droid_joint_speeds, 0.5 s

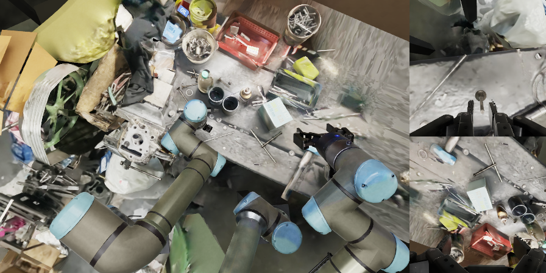R joints 45 -126 110 -95 -72 -42, 376 -336 427, 47 -1 -88, -2 100 -2, 87. L joints 47 -73 112 -130 -91 -5, 474 13 66, 0 0 -100, 61 79 0, 24. Camera 308 -1 1229, 9 -1 -100, -10 -100 0

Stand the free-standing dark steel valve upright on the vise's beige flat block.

[0.00, 0.00, 0.00, 0.00, 0.00, 0.00, 0.00, 0.00, 0.01, 0.02, -0.04, 0.00, 0.00, 1.00]
